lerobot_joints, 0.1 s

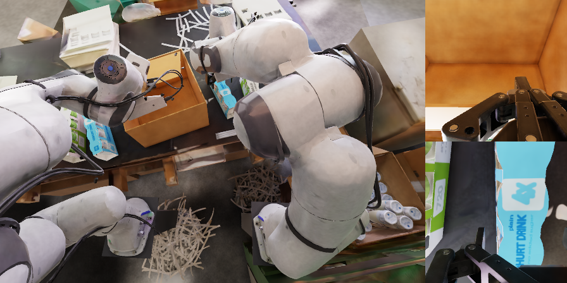R joints 33 30 -13 -102 8 130 -9, 605 -63 108, -2 -2 -100, -41 91 -1, 88. L joints 26 -23 -37 -158 12 162 -50, 476 256 218, 44 21 -87, -44 90 -1, 0. Camera 43 -70 825, 35 5 -94, 4 -100 -4
{"right_j1.pos": 33.4, "right_j2.pos": 29.9, "right_j3.pos": -13.1, "right_j4.pos": -102.0, "right_j5.pos": 8.3, "right_j6.pos": 130.1, "right_j7.pos": -8.5, "right_grip.pos": 100, "left_j1.pos": 25.6, "left_j2.pos": -23.4, "left_j3.pos": -37.3, "left_j4.pos": -157.7, "left_j5.pos": 11.9, "left_j6.pos": 162.3, "left_j7.pos": -50.2, "left_grip.pos": 0}

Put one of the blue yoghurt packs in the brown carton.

{"right_j1.pos": 32.4, "right_j2.pos": 33.0, "right_j3.pos": -12.0, "right_j4.pos": -103.3, "right_j5.pos": 10.0, "right_j6.pos": 135.3, "right_j7.pos": -11.3, "right_grip.pos": 100, "left_j1.pos": 20.8, "left_j2.pos": -27.8, "left_j3.pos": -30.8, "left_j4.pos": -153.5, "left_j5.pos": 8.5, "left_j6.pos": 153.9, "left_j7.pos": -43.8, "left_grip.pos": 0}
